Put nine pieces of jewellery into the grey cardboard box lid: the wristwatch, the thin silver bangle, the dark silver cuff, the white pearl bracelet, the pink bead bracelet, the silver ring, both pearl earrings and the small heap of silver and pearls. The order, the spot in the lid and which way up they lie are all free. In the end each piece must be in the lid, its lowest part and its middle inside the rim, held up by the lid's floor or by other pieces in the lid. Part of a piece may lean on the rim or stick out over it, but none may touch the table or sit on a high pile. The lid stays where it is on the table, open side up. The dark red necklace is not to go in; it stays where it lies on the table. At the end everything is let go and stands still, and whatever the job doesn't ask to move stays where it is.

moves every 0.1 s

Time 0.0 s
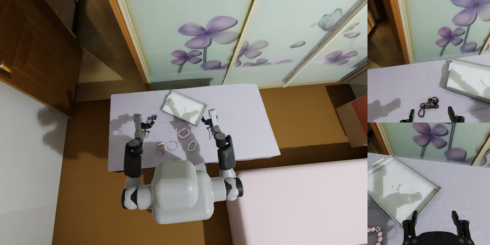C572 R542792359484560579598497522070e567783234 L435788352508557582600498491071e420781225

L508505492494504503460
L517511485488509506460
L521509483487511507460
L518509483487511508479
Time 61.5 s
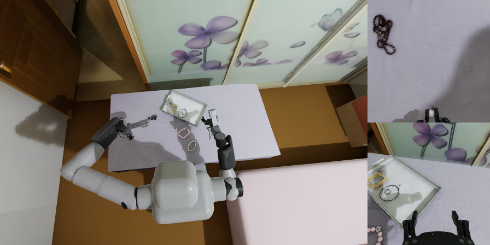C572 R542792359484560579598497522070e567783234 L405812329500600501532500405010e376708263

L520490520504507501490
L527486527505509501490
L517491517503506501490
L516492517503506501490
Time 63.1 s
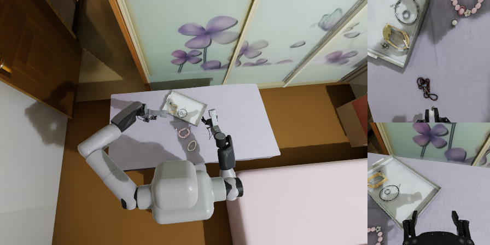C572 R542792359484560579598497522070e567783234 L436800361499598519494519402010e393705286

L522498522503508501490
L529496526504509501490
L518498515502505500490
L518500516503506500490
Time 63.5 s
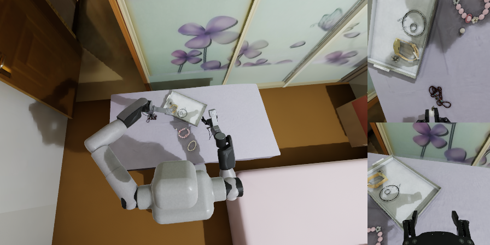C572 R542792359484560579598497522070e567783234 L444799368500597522485522404010e399705291

L522502522504508501490
L529501526504509501490
L518501516502505500491
L518505516502505500490
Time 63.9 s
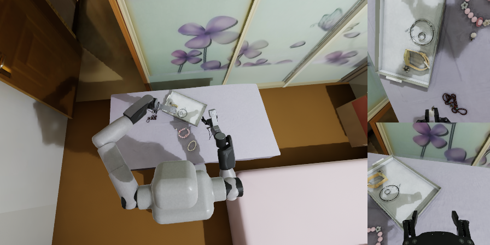C572 R542792359484560579598497522070e567783234 L452799377501596527475527407010e407707296

L522509521503507501490
L529511524504509501491
L518507515502506500491
L514513512502505501491
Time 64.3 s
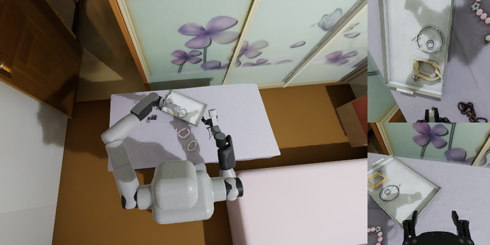C572 R542792359484560579598497522070e567783234 L460802385503595531465531411010e416711300

L516521517504507501491
L522527516503509501491e524526507
L515531511502506501491
L512534507501503499491
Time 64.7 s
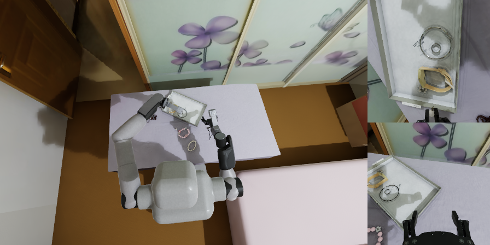C572 R542792359484560579598497522070e567783234 L466812392505593536456534417010e424719303

L506530502
L502524500
L502512500499500500514
L502505499499500500513
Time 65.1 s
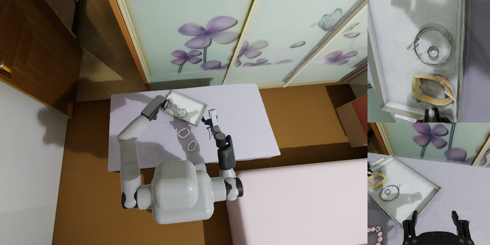C572 R542792359484560579598497522070e567783234 L467820392505593535456534417011e428724303

L502501500500500500511
L502501499
L502501499
L502501499
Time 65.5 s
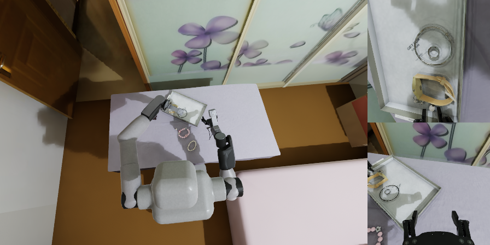C572 R542792359484560579598497522070e567783234 L467820392505593535456534417022e428724303

hold
L501493500
L500485500
L499470501
L498461502
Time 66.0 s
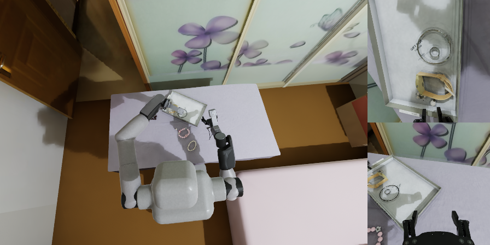C572 R542792359484560579598497522070e567783234 L467813391505594534456533417022e426720303

L499472503
L499489502
hold
hold
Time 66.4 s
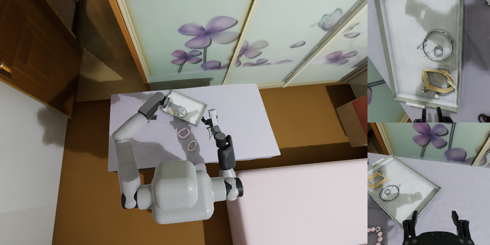C572 R542792359484560579598497522070e567783235 L467808392506593535456534417022e424717303

L498499501
hold
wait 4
R503505489493498498460 L494493495499493498540
R507510478487496495460 L488487490498486497540
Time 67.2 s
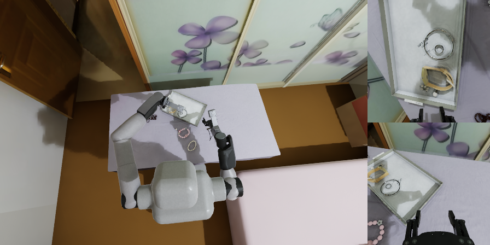C572 R542794356484564575597497523057e568783235 L466807391505594535460534415034e423716303

R510508477486495494464 L483487488498483497536
R514512473483494491483e595448528 L483490485498483496518
R516516468480493490494e587440532 L482494484497483496507
R520518464477493488500e577436533 L481494485498483496500
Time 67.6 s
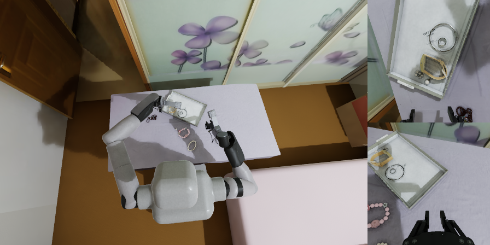C572 R543797348481577561595499531022e594770242 L457803385501595532488532406069e413714299

R523520461476493487500e564436533 L482495484498483496500
R525520462477493487500e551439532 L481495484498484496500
R524518467479494488500e537446529 L481496484498484496500
R521513476483495490500 L481496484497483496500
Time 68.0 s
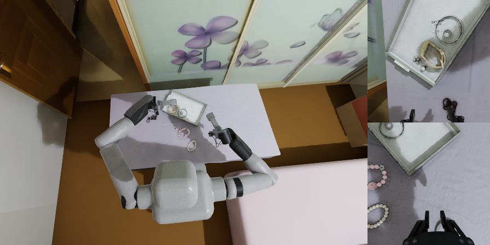C572 R549805333488594533592497540022e611750254 L449801378498596528514528405069e405713295

R514511480485495493500 L481497484497483496500
R513512480486495493500e512464524 L481498484498483496500
R514513480486495492500 L481499483498483496500
R513513482486495493500 L481499483497483496500
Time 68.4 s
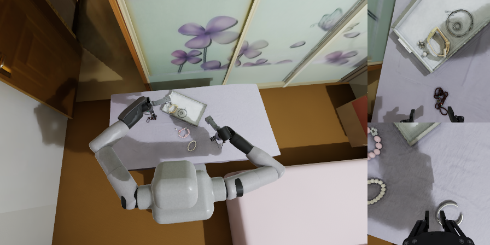C572 R553812322495599510588500548022e614738262 L441799372497597525540524411069e398715291

R511517485489496495500 L481499483497483496500
R512520486492497495500 L481499483497483496500
R507513491496499497500 L481500483497483496500
R502503498 L481500484497483497500
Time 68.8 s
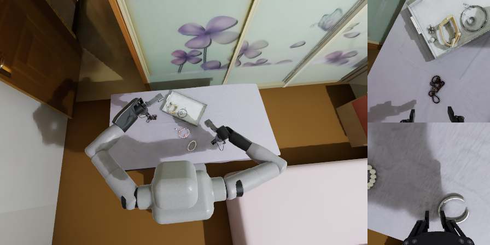C572 R556818317500600500586500551022e615733267 L433799365498598519562517423069e392718286

R500499502 L480500483497483497500
Re501492504 L476497486499484499500
Re501490505 L481497492500490500500
R502499502 L488499492499495500500
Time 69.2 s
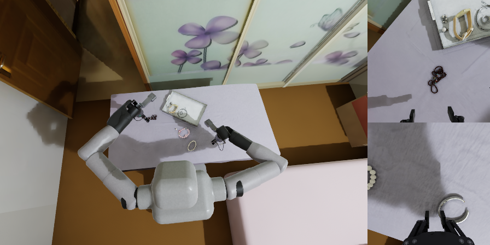C572 R556818317500600500586500551022e615732268 L427798360498599517576513436069e388711282

L490499492499497500500e495489495
L489500493500497500500
L491499495
L493500494499498500500e498489497
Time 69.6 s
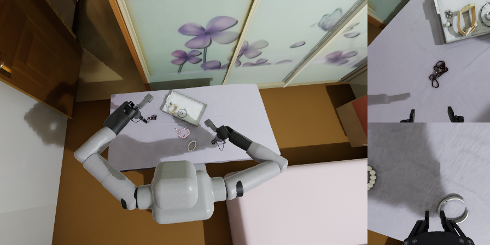C572 R556818317500600500586500551022e615731268 L423798357498599516579511439069e387709280

Re501491504 L494500495e500486498
Re501490504 L492499497500499501500
R501498502 L495500496500498500500
L496500496
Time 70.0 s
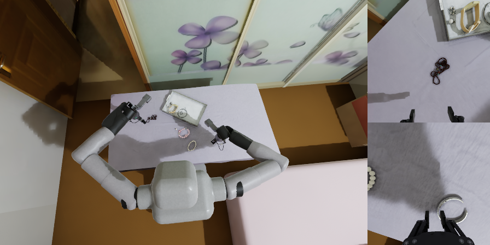C572 R556817318500600501586500550022e615729269 L421798356497599516580511442069e386706279

L498500497e502488500
R500501498 L500501498e503488502
hold
hold
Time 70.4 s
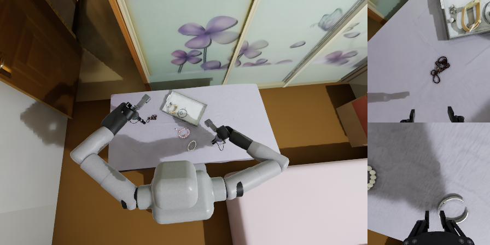C572 R556818317500600500586500551022e615729269 L420798355497599515581511442069e386703279

hold
hold
hold
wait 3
R502502501
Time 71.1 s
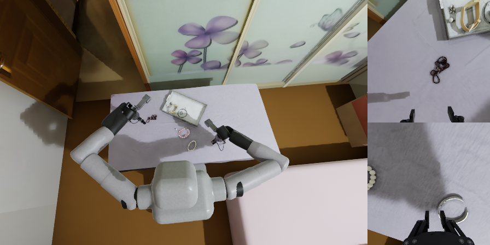C572 R556818317500600500586500551022e615729269 L421798355497599515580511442069e386703279

R504504501500502500500
R506506500499503500500
R506507500
R506506500500502500500
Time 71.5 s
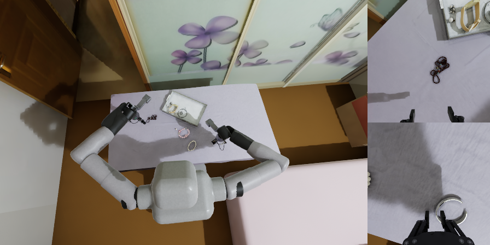C572 R557820318500600500587500549022e615729269 L421798355497599515580511442069e386703279

R504505500e500494502
R502505500e500494504
R502505502
R501505502
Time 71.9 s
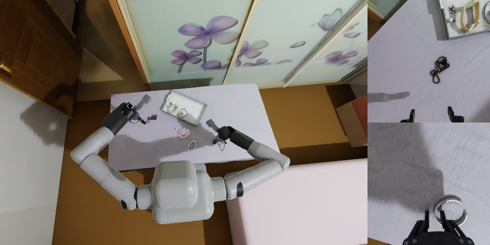C572 R558821318500600500588500548022e615727269 L421798355497599515580511442069e386703279

R500505500
R500505499
R500504499
R500504499
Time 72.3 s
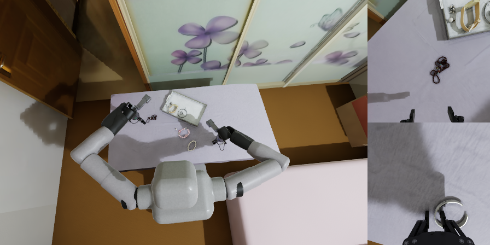C572 R558823318500600501588500548022e615728269 L421798355497599515580511442069e386703279

R500504499e499496505
R499504499e499495506
R500500500
hold
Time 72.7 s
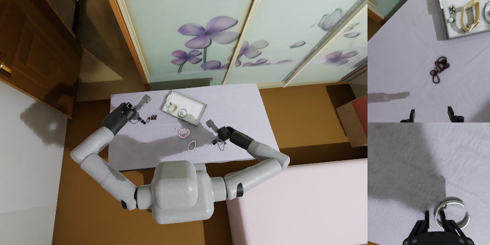C572 R558823318500600500588500548021e615726271 L421798355497599515580511442069e386703279

hold
hold
R500502500500500500487
R500503500499500500487
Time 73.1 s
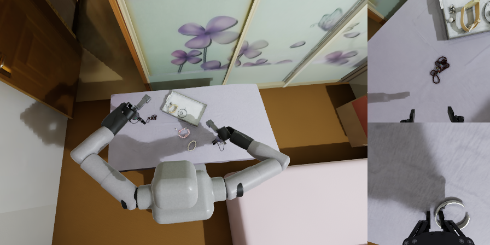C572 R558824318500600500588500548013e615726271 L421798355497599515580511442069e386703279

R500503500499500500483
R500502499499500500490
hold
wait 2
R500494499
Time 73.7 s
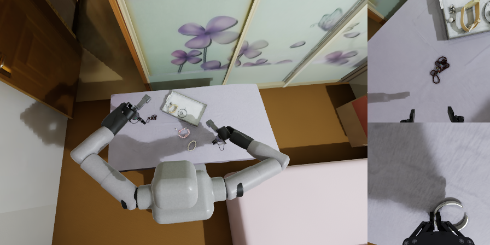C572 R558824318500600500588500547004e615726271 L421798355497599515580511442069e386703279

R500487499
R500473502
R500463504
R500475506
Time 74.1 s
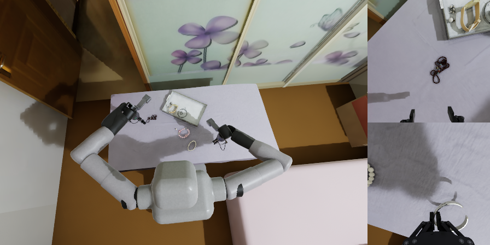C572 R558814317500600498588501547004e616723269 L421798355497599515580511442069e386703279

R500490505
R500498501
hold
R500499501
R500499501
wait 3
R493494513501497500496
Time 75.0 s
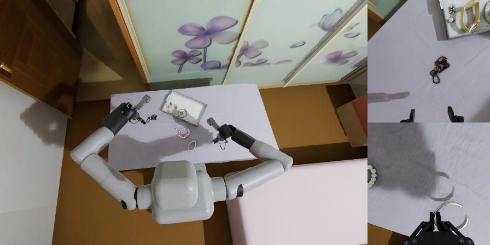C572 R558813317500600499588501547004e616723269 L421798355497599515580511442069e386703279

R487488525501494500496
R483485530501493500496
R483486531501492500496
R482487532501492500496
